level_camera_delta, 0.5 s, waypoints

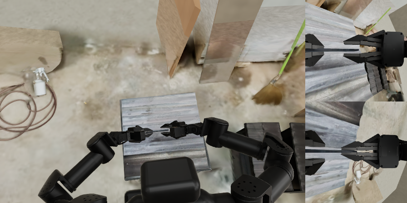R 42 1180 331, -77 62 15, -9 -34 94, 23. L -38 1189 322, 74 60 29, 10 33 -94, 5. Camera 1376, -2 92 39, 100 2 0

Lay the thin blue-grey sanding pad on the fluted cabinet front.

R499501501500500500477 L499500502500500500495
